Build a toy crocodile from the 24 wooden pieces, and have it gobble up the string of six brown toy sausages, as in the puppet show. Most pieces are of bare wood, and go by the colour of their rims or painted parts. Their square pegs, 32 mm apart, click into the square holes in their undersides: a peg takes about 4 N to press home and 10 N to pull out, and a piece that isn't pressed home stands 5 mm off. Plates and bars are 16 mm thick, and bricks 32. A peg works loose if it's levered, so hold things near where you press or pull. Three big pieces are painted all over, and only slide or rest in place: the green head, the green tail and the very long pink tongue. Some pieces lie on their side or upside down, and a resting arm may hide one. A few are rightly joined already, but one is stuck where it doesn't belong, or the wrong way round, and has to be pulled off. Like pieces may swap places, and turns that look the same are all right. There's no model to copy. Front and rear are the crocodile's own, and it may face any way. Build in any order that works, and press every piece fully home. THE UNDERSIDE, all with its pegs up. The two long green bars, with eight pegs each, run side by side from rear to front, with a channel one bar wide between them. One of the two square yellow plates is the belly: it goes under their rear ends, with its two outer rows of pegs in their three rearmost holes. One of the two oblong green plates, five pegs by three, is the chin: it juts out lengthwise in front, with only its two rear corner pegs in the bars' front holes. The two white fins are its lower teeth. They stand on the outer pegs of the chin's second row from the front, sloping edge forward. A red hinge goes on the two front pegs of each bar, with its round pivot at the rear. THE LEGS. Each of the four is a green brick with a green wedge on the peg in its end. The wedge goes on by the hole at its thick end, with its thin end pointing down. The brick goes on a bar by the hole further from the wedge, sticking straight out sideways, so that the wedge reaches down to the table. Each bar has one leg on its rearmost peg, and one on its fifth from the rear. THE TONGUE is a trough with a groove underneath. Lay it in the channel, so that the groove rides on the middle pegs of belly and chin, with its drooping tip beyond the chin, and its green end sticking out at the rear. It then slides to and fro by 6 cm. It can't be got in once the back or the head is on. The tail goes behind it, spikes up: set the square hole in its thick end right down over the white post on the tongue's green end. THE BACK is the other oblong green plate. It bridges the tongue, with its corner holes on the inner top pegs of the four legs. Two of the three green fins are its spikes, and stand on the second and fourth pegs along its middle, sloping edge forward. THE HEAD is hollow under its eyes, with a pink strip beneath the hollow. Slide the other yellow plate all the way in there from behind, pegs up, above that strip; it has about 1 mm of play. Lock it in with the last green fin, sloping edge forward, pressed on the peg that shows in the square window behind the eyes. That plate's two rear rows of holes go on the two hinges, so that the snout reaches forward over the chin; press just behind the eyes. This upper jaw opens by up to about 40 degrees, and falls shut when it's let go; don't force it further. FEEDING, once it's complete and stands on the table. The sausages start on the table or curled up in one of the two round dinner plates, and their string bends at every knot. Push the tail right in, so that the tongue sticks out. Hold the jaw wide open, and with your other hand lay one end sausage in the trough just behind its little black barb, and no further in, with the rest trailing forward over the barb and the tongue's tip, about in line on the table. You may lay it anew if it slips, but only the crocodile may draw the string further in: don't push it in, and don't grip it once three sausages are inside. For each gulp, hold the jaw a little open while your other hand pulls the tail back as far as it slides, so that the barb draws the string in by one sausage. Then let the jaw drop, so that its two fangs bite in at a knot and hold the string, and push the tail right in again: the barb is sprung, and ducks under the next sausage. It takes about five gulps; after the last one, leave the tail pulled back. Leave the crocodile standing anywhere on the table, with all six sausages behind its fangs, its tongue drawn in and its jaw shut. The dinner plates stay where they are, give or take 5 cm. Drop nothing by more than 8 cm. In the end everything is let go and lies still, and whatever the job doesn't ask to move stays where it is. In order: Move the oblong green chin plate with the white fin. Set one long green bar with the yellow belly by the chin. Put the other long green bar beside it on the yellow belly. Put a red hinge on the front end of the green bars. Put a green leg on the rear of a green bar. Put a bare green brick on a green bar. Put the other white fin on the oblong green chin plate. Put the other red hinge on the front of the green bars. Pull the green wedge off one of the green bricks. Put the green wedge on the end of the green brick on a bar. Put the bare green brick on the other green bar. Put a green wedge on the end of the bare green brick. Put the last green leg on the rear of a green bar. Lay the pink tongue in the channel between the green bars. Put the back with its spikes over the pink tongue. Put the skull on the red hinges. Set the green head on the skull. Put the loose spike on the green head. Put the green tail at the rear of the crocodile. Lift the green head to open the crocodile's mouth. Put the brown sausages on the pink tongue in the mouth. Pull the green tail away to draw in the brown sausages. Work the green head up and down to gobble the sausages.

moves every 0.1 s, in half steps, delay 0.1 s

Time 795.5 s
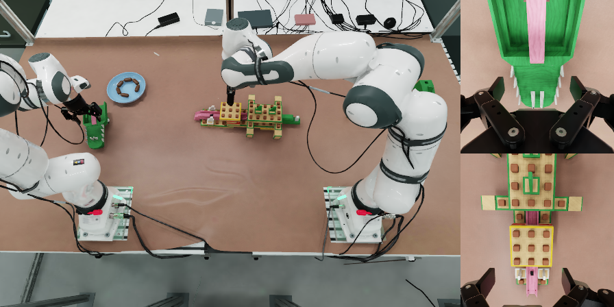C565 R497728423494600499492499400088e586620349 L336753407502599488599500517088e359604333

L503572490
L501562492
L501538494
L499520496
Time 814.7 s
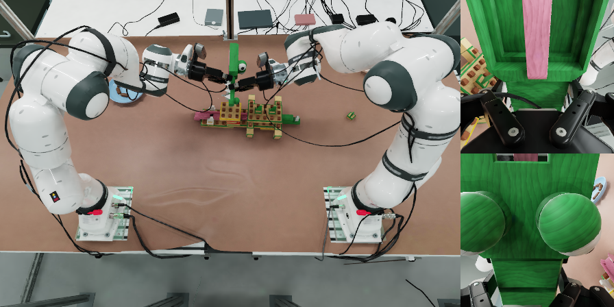C565 R493708419402512481501587550078e601616356 L501704425596514477501413450083e398620354

R506498501 L503494495500502498506
R506498501 L503494495500502498506
R506498501 L502496498
R506500499
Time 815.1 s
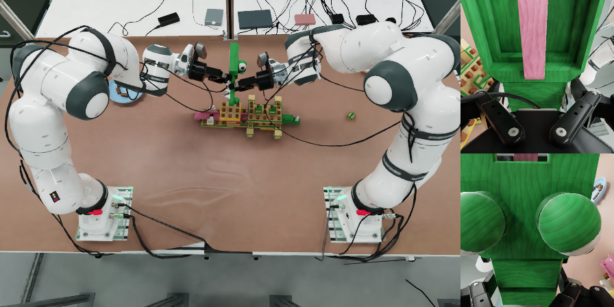C565 R493708419402511482501587550078e601616356 L501703425596513476499413450089e398620354

R504502499
R504502499
R504502499
R504502499
R504502499
R504502499
R504502499 L484502502
R504502499 L471500506
R504504499 L451498511
R506506499 L434498516
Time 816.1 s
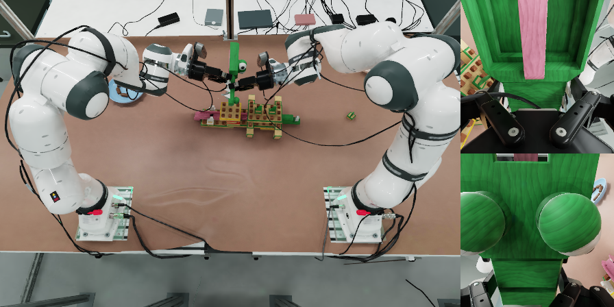C565 R493707419402511482501587549078e601616356 L501702425596512475498413451089e398620354

R508506499 L436500515
R508506499 L414482520
R505506495 L398464521
R503504493 L413468514
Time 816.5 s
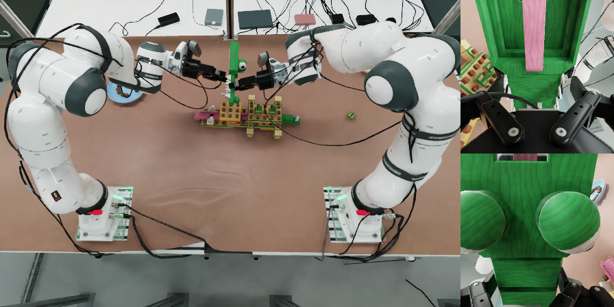C565 R494708420402512484502587550078e602616356 L493699427596510474496413451088e395619355

R501498492 L435482511501498506500
R493490491502494502490 L462506503499498508500
R491486491503494504490 L480526499499498510500
R491486491503494504490 L486536500499498510500
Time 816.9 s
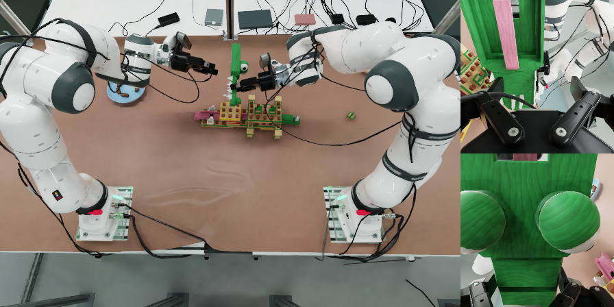C565 R495710420402513484503587549078e602616356 L486692428596508474494413450088e390616354

R491488491502494502490 L488536502500498512500
R493492495 L489532506501498510500
R495496495 L493522509501498508500
R497498496 L497512508
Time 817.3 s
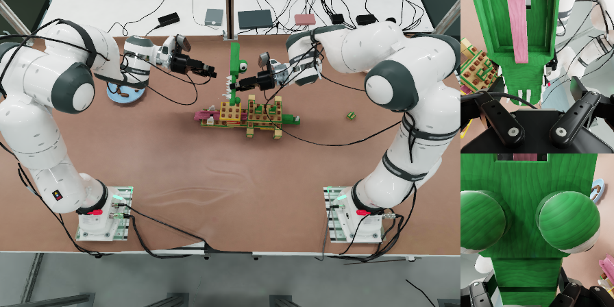C565 R494708419402512482501587550078e602616356 L485696428596512475498413451088e390616354

L499506506
L503504504
L502502502
hold
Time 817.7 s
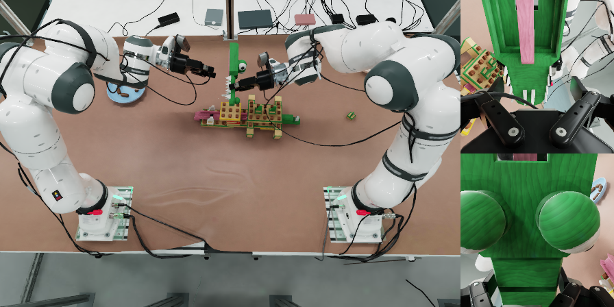C565 R493708419402512482501586550078e602616356 L484697428596513475499413450088e390616354

hold
hold
hold
hold
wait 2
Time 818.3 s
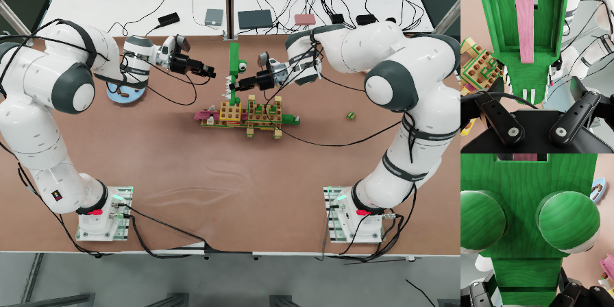C565 R494708419402512482501587550078e602616356 L484697428596513475499413450088e390616353

hold
hold
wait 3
L498502502e498500500
L486504500497500505500e492496499
